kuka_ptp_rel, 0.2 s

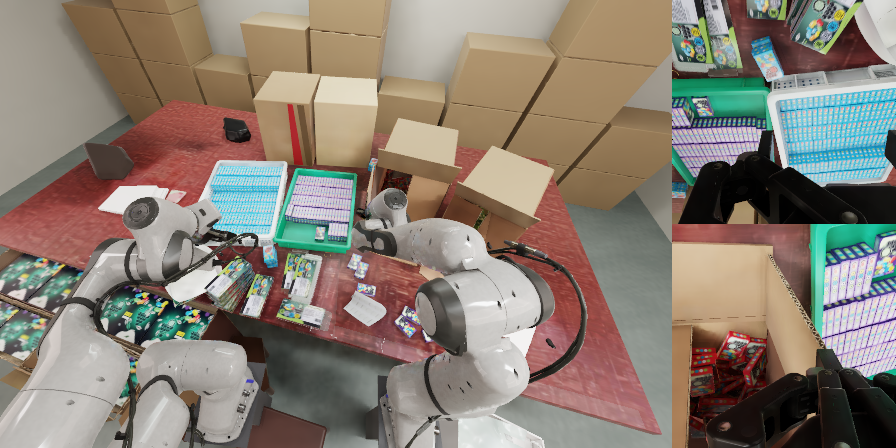R joints 4 1 12 -135 -1 167 27, 602 -134 260, 50 14 -85, 14 96 24, 0. L joints 3 -62 7 -161 4 127 6, 353 360 394, 47 2 -88, 2 100 3, 88. Camera -114 -45 1078, 64 4 -77, 9 -100 2

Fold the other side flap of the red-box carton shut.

R: PTP_REL {A1 0.82, A2 1.79, A3 1.35, A4 1.79, A5 -1.30, A6 0.18, A7 5.97}
R: GRIP(0.0)
L: GRIP(88.5)
